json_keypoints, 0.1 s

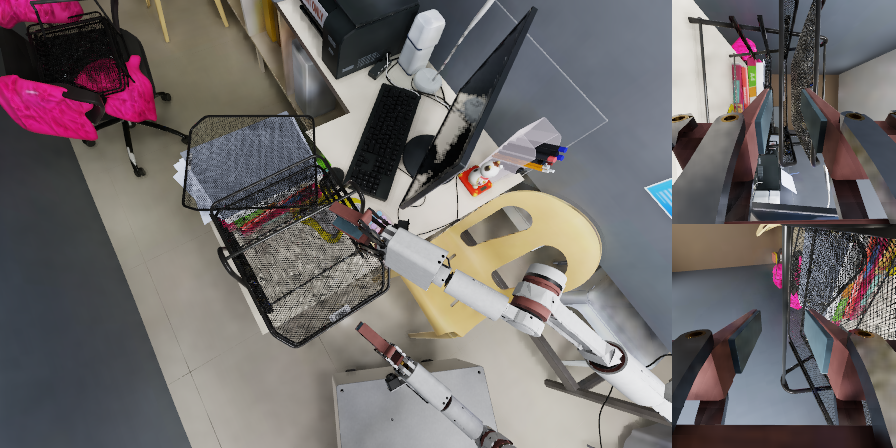R 692 290 315, 63 72 -29, -28 -14 -95, 40. L 485 244 177, 72 70 4, -4 -1 100, 26. Base. Head 20 38. Camera 533 355 796, 29 -12 -95, -10 -99 9
{"right": {"points": [616.5, 203.6, 349.6, 700.7, 293.9, 342.9, 684.2, 285.4, 286.3]}, "left": {"points": [399.3, 159.9, 172.5, 484.2, 243.2, 200.4, 486.1, 243.9, 154.2]}, "base": [0.0, 0.0, 0.000], "head": [0.350, 0.663]}

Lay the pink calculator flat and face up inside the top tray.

{"right": {"points": [616.5, 203.5, 349.5, 700.7, 293.9, 343.1, 684.2, 285.3, 286.0]}, "left": {"points": [393.9, 162.7, 173.6, 478.4, 246.5, 201.8, 480.5, 247.0, 154.8]}, "head": [0.348, 0.661]}
